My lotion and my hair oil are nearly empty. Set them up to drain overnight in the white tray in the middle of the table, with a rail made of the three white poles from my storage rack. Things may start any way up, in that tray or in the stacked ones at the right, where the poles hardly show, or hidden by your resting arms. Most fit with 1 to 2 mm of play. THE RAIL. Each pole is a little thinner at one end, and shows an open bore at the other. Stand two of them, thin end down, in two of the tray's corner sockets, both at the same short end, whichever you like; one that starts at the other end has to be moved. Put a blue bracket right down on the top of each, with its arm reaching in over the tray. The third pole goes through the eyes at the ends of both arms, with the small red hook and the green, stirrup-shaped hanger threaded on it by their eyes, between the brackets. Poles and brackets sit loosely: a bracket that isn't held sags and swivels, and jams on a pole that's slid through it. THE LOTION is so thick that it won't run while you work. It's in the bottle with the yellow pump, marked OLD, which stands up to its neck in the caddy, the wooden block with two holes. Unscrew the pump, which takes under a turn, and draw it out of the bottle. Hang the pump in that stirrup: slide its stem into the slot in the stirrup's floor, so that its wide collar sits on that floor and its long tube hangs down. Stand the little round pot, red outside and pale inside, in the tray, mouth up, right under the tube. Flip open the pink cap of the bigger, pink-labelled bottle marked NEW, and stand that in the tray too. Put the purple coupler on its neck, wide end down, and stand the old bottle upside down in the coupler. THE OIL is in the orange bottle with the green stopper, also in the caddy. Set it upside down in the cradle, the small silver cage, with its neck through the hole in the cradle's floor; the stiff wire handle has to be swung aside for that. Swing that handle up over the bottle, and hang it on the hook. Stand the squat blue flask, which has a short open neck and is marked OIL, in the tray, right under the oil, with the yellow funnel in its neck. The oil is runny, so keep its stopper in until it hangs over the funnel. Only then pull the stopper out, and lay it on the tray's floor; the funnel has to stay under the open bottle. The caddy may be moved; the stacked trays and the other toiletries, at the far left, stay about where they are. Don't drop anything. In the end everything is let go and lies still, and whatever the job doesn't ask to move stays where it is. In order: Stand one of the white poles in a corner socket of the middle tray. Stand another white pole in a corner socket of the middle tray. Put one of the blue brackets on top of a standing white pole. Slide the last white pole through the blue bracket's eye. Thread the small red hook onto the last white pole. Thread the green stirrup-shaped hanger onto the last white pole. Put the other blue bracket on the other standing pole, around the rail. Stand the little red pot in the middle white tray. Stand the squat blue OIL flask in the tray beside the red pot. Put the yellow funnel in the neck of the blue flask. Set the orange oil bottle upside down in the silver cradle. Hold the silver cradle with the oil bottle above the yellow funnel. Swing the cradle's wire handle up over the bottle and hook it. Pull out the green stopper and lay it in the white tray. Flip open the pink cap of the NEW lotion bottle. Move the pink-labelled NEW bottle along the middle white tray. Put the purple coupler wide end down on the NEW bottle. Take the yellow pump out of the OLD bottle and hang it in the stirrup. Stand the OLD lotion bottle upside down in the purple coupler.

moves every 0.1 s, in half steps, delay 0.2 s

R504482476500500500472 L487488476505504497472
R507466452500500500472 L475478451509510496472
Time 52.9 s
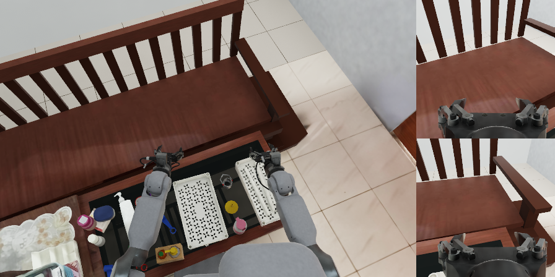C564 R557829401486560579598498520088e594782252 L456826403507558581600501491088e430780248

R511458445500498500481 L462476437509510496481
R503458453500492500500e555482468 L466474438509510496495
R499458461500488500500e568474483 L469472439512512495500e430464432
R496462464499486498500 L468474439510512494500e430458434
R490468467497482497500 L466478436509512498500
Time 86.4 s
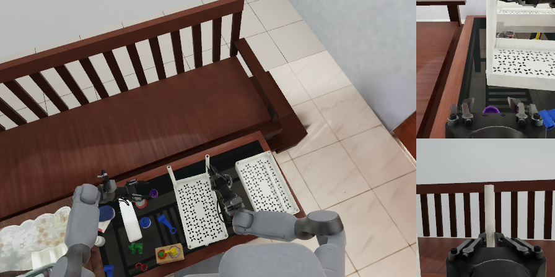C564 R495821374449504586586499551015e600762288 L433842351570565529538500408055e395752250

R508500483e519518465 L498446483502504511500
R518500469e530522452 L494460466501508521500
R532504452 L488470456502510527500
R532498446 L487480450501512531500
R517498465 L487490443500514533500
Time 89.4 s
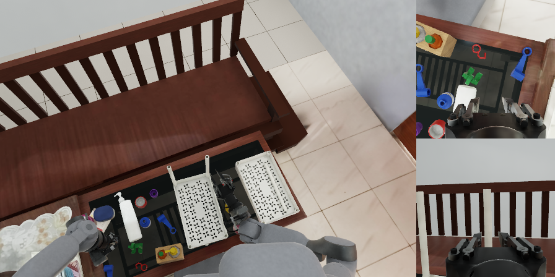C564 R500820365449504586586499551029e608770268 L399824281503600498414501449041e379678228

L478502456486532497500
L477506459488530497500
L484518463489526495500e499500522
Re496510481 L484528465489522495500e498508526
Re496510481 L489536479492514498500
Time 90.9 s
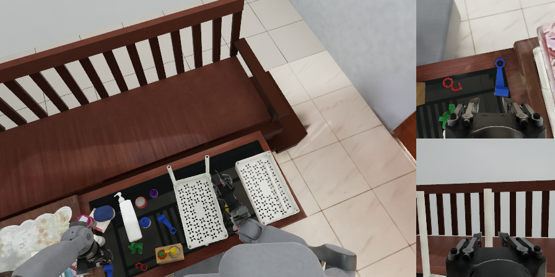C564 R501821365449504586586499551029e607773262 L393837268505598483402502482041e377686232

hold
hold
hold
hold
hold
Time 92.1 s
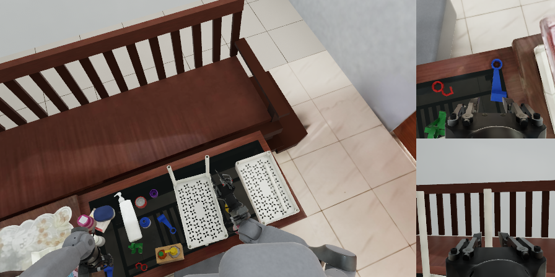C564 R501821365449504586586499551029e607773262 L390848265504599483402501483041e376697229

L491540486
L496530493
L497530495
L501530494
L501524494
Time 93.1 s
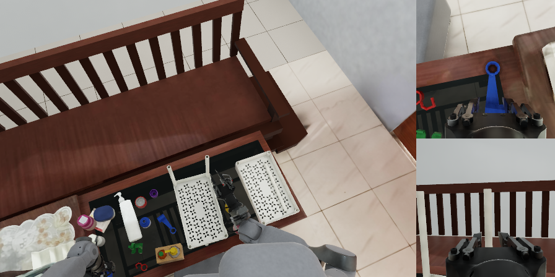C564 R501821365449504586586499551029e607773262 L388866260504599483402501482041e378716222

L502514499
L502512499
L502506500500500500460
L500500502500500500460e498496510
L500500502500500500472e498494510
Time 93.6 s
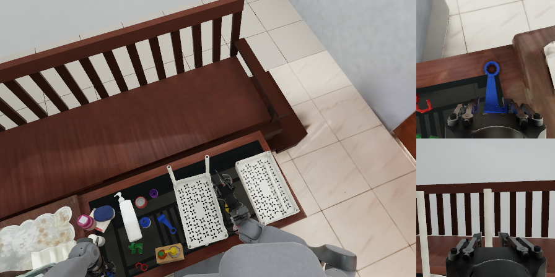C564 R501821365449504586586499551029e607773262 L388868259504599483402501482035e378717223

L500500502500500500478
L500500502500500500478
L500500498500500500478
hold
hold
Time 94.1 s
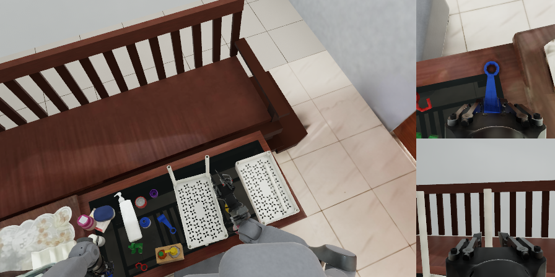C564 R501821365449504586586499551029e607773262 L388868260504599484402501482023e378717224

hold
hold
R512494517497486495500 L505470503500500498490
R526486535493472488500 L510440509501500496490
R536480540498484489500 L503452511
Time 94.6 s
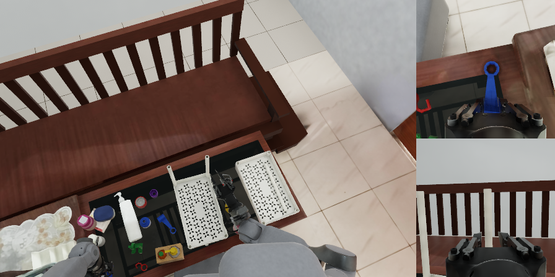C564 R499821364444506583583500556029e609771263 L388866259505598483402502482023e377715224

R522478530499486494500 L520462521504498493490
R509488521494478492500 L538458530505494487490
R535482541497480489500 L534452539507494487490
R532482539496480491500 L537454542508494485490
R528486536494478490500 L539452542508494485490
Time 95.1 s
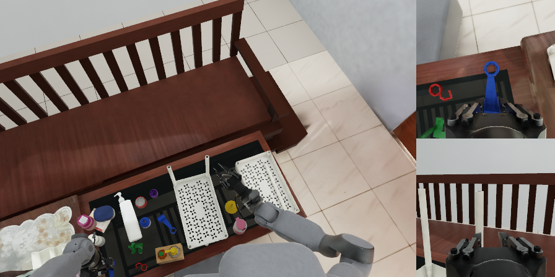C564 R506817372431515570571495571029e618762270 L394854265513598487403510478023e376703227

R530484538494480490500 L539450544509494488490
R533484541497480489500e510472525 L539452544510494486490
R532486539497478489500 L541452543508496485490
R535484543496482491500 L537452544507494487490
R535484543494482490500 L541450543508494485490
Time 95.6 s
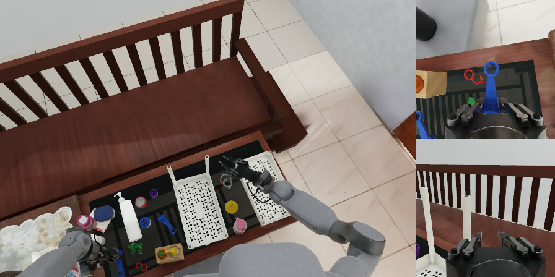C564 R512815379419525552553494585029e622753278 L405843274527596494407525474023e376695229

R533484541495480488500 L539450542508494485490
R531484542497480489500 L539452542508494485490
R529486540496480491500 L539452542508496485490
R531488541494480490500 L540450540508496485490
R533488543494482490500 L539450542508494485490
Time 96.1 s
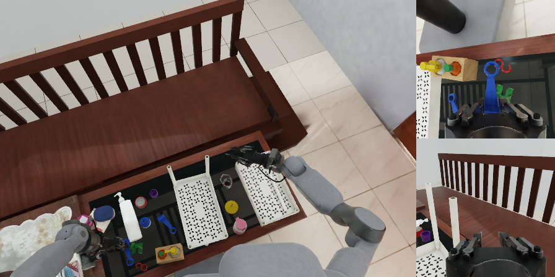C564 R518811387412535533533495594029e618747288 L416831285540592502413539470023e377688229

R532486545494482490500 L539452542507494487490
R533486543495480488500 L542450541508494485490
R534484545497482489500 L542450541508494485490e505472514
R527492533499492494500 L538452540508494485490e506472516
R518502519 L540452539507496487490
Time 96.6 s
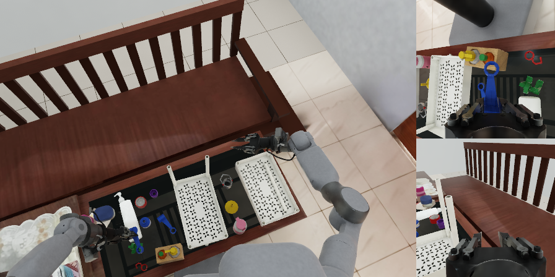C564 R524807394411544512512499599029e607742301 L427818296552585511421552467023e378684230

R511504505 L541454537507494487490
L542452539508494485490
L542452541508494485490
L542452541508494485490e503486513
L545458544508496483490e501496515
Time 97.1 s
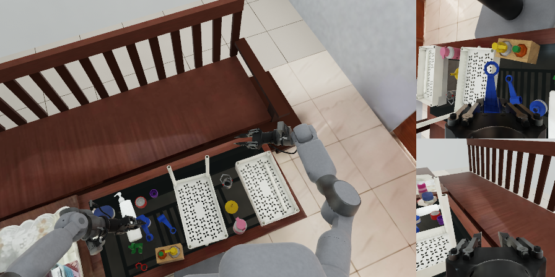C564 R526808396411545512513499599029e602740305 L437807305561577519431564466023e378681232

L545466542508496483490
L543470541508494483490
L545474544508494483490
L550478549508496483490
L548480547508496483490
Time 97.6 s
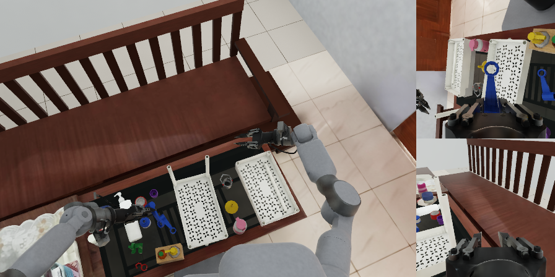C564 R526808396411545512513498599029e602740305 L448798315570566527441574468023e378685232

L547484553509494482490e497632460
L551490553509494480490
L552486558511494478490
L549486559511494480490
L548490559511494482490e520580519
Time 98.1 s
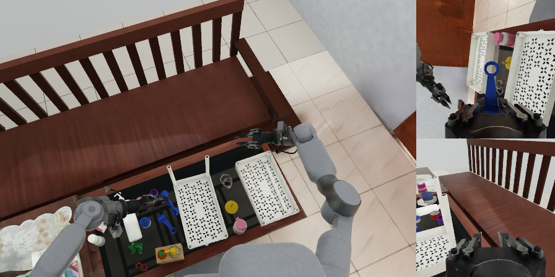C564 R526807397411545512513498599029e602740305 L463795328579551534457586471023e378717225

L549496553511496482490e518564529
L549498553511496482490
L551498553509494482490
L550496555509494482490e524554537
L548496555509496482490e522544544
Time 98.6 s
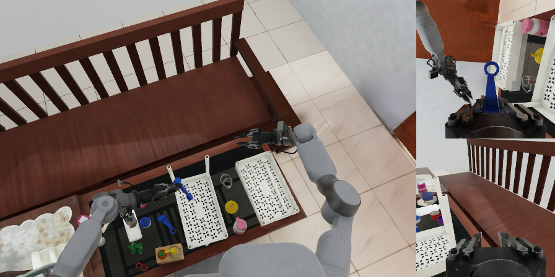C564 R526807397411545512513498599029e602740305 L477794342584534541473594477023e385738229

L549500553508496483490
L549500553509494482490
L549498553509494482490
L546498554509494482490e531534551
L545496550509496482490e524520555
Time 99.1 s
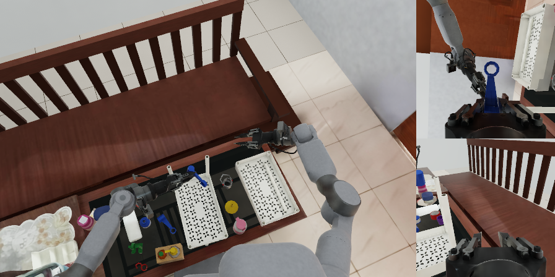C564 R526807397411545512513498599029e602740305 L489793353587518546489598484023e392751237

L528506529504498493490
L523504526502498492490
L520500527504498491490
L524500526504498491490e512504534
L518500521503498495490e502492533
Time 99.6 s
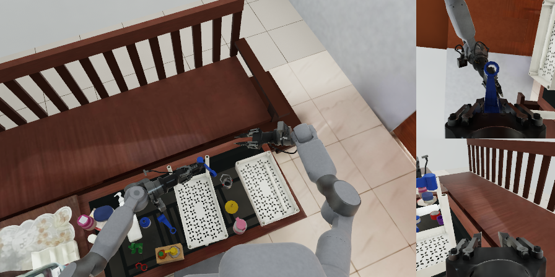C564 R526807397411545512513498599029e602740305 L498792363587505549501599489023e398758246

L512502517503500497490
L509500514
L512500511501498496490
L509498513e499492520
L509500513503498497490e498488526
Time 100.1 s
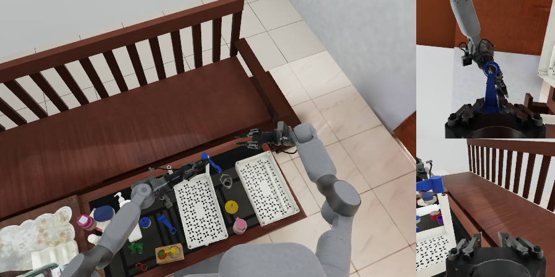C564 R526807397411545512513498599029e602740305 L502792367586499550506599491023e401759252

L507502512
Re503490505 L502504507
Re503490505 L501500504
R504504501
hold
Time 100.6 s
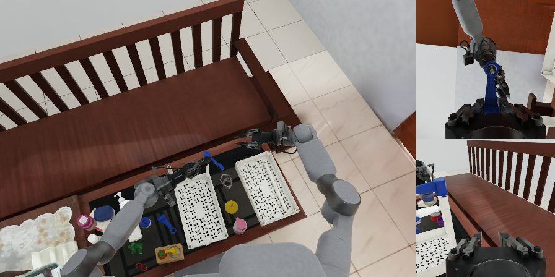C564 R526807396411544512513499599029e602739306 L504792369586497551509599492023e401758255

hold
hold
hold
hold
hold
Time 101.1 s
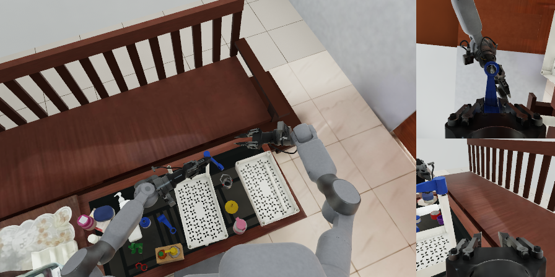C564 R526808396411545512513498599029e602739306 L504792369586497551508599492023e402758255

hold
L501502502499498498490
L505504503
L504504501
L500504500e495492503
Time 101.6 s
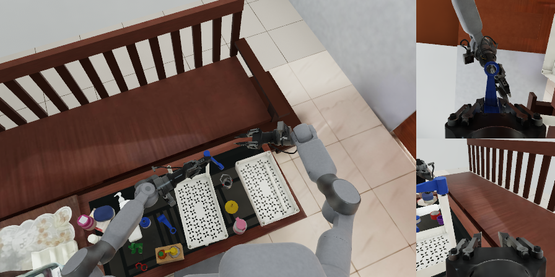C564 R526808396411545512513498599029e602739306 L505792370585496552509599492023e402759256

L499504498e493492502
hold
hold
hold
hold
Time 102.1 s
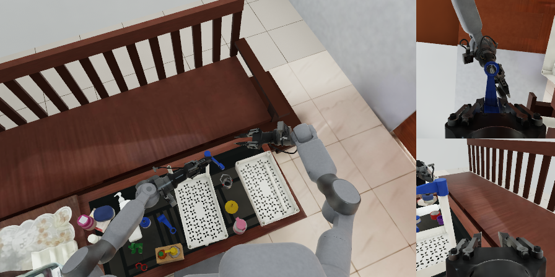C564 R526808397411545512513498599029e602739306 L505792370585496552509599492023e402758257

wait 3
L502502500
L502504500
L502506500
L501510502e495490511
L500510502e495488513
L498512501
L498514501
L498520501
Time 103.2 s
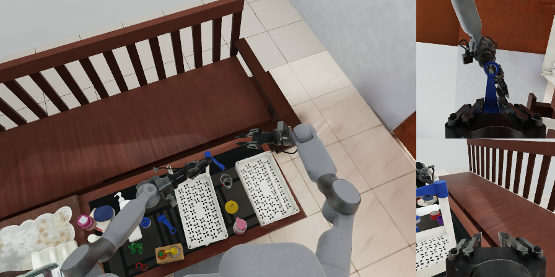C564 R526808397411545512513498599029e602739306 L505793370585495552510599492023e402757258

L500524500
L499528498e499492512
L499528496e495490511
L497528495496500507490
L495528495496500507490
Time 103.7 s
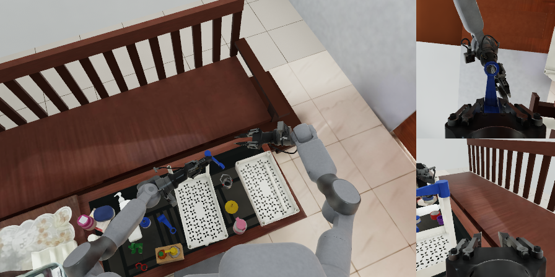C564 R526808397411545512513498599029e602739306 L506793371585493552512599494023e402757260

L498528493497500505490
L500528492
L500526492
L500526492497502505490
L500526492497502505490
L500526492
L499526494
L499526494
L499526494
L500526492
L499518494
L499508494
L498498493
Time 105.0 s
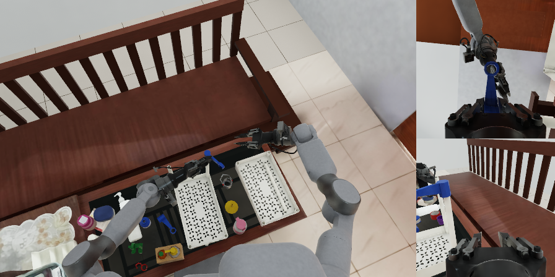C564 R526808397411545512513498599029e602739306 L505793371585494552511599494023e401756260

L497490495
L497488505496500501490
L497486512492500500490e488478514
L498488510e490480514
L501496502
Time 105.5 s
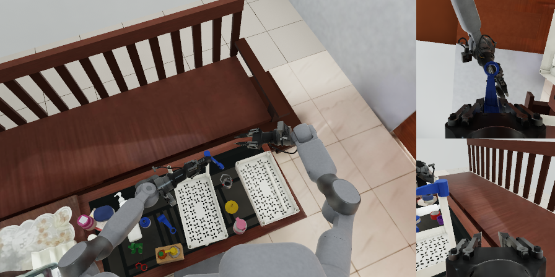C564 R526808397411545512513498599029e602739306 L504792371585498552509599488023e399754260

hold
hold
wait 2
L503502497502500499490
L504504491506500499490
L504510491
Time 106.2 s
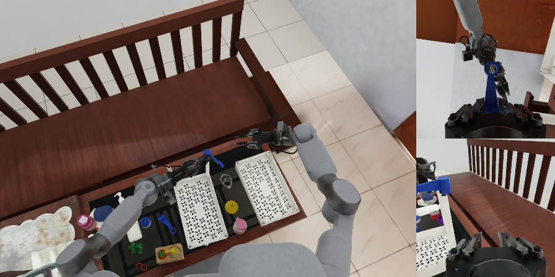C564 R526808397411545512513498599029e602739306 L505791371585498552509599489023e398752261

L501510494
L500504498
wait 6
L500502500
L500504502
L500506502
L498508500
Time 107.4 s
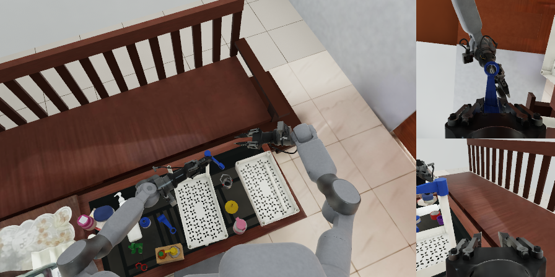C564 R526807397411545512513498599029e602739306 L505792370585497552509599491023e399753261

L500508500
L500510500
L500512498e500492510
L500516498e499492512
L498516500
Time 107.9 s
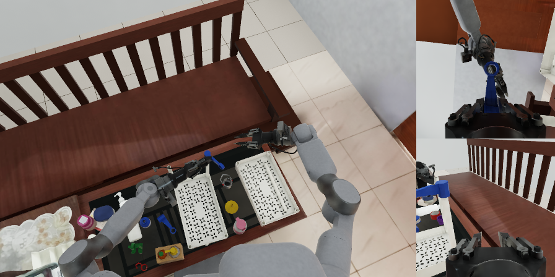C564 R526807397411545512513498599029e602739306 L505794370585497552509599491023e400753261

L497514503
L500508502
hold
hold
hold
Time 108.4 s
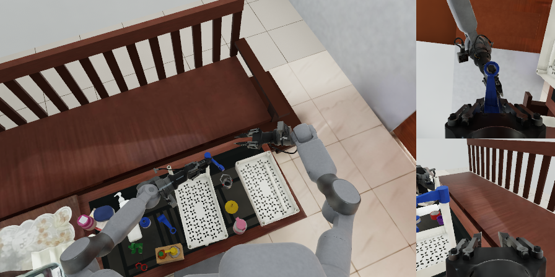C564 R526807397411545512513498599029e602739306 L505797370585497552509599491023e400753263

L500506500
L500512500
L502512500
L502514499
L502516499500500502490
L503516497e500494508
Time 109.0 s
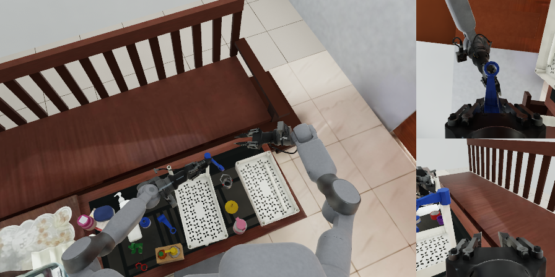C564 R526807397411545512513498599029e602739306 L505799371585497552509599491023e401754263

L500508498e498494508
hold
L495500503
L497500503
L497500503
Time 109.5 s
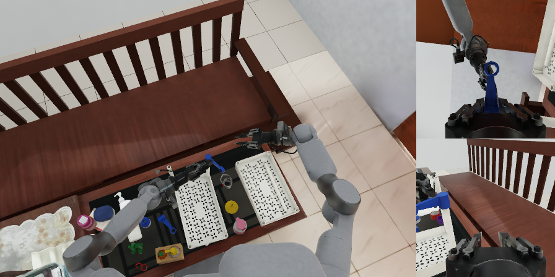C564 R526807397411545512513498599029e602739306 L506801370585498552508599491023e401753264

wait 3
L500500500500500500518
L500500500500500500518
L500500500500500500515
L500500500500500500505
hold
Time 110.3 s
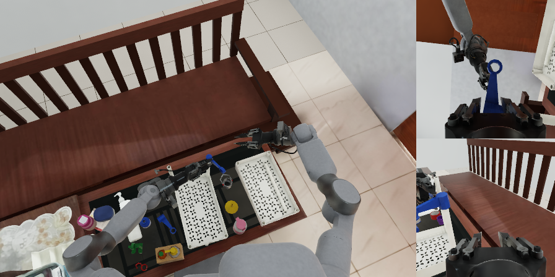C564 R526807397411545512513498599029e602739306 L506801370585498552508599491038e401753264

hold
hold
L484500490
L471500483
L479504485
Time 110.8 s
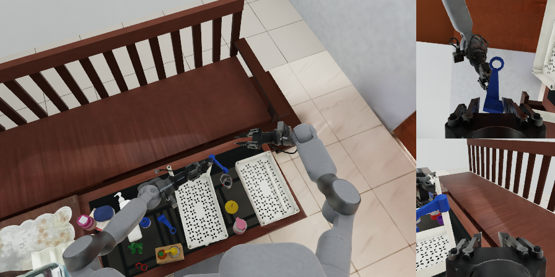C564 R526807397411545512513498599029e602739306 L504801370585498552508599491039e400753264

L488502483
L488500483
L485502484
L491502486
L493500486e491486502
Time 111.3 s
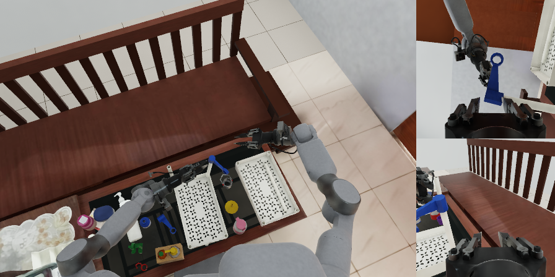C564 R526807397411545512513498599029e602739306 L498801367585498553508599491039e397751261

L493500486e491484504
L492500490
L494498490
L498498493
L501500494
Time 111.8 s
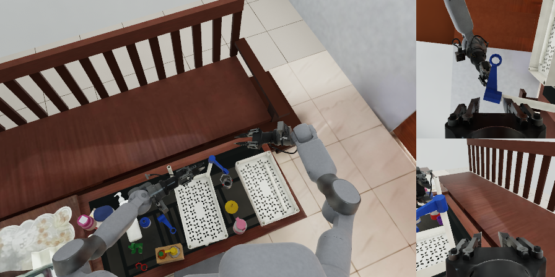C564 R526807397411545512513498599029e602739306 L496801365585498553508599491039e396748261

L505500495
L505500495
L503500495
L503500495
L503502495
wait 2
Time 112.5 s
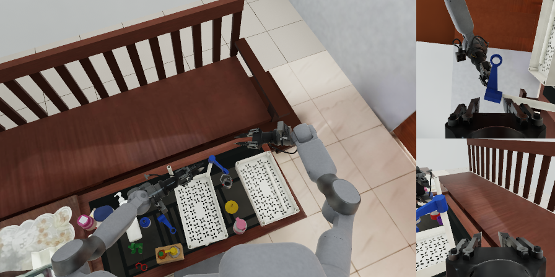C564 R526807397411545512513498599029e602739306 L495801365585498552508599491039e395748260

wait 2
L503496503486496505505
L504494507472492512505
L506480508470490513500
L508474510470490511500
L509476506469492511500
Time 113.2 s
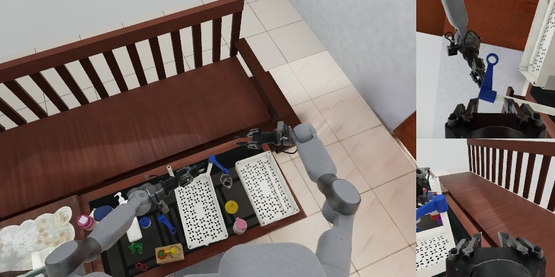C564 R526807397411545512513498599029e602739306 L496803365582514556502596474043e392743259

L508478508469490511500
L508476510470490511500
L508476508470492511500
L505476512470490513500
L505478512470490513500
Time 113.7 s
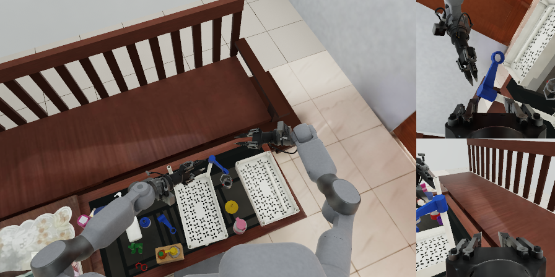C564 R526807397411545512513498599029e602739306 L497801366574541554495583445043e388735260

L510476511470490511500
L509478513470490511500
L509476513470490511500
L507478514470490511500
L509478514470490511500
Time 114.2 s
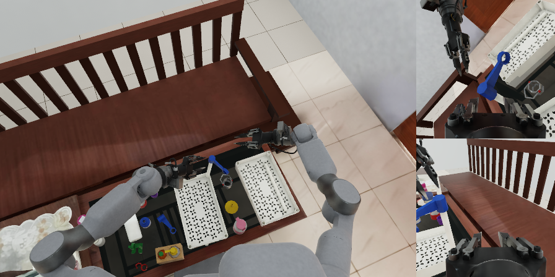C564 R526807397411545512513498599029e602739306 L497799367563563546493564423043e389732266

L504482517468490513500
L504480519468490513500
L504482519470488513500
L504484517468488513500
L503486515468488513500
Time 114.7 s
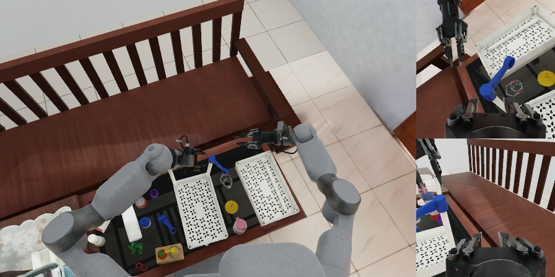C564 R526807397411545512513498599029e602739306 L499796368550583527495534406043e398728283

L500484518468488513500
L502486517468488513500
L500490516484492508500
L497494512
L493500502
